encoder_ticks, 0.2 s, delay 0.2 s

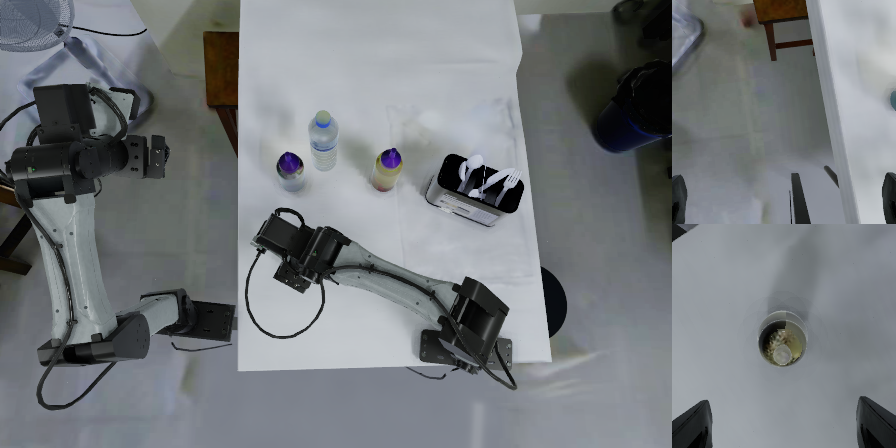R joints 69 107 87 -55 -1 0, 142 72 119, 8 24 -97, 94 -35 -1, 73. L joints 13 76 98 -84 6 12, 271 357 318, 47 0 -88, 0 -100 0, 98. Camera 2 0 1081, 23 0 -97, 11 -99 2
2835,3266,3035,1418,2038,2046,73,2197,2917,3163,1090,2115,2184,98

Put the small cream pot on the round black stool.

2838,3289,3006,1482,2047,2051,72,2197,2917,3163,1090,2115,2184,98
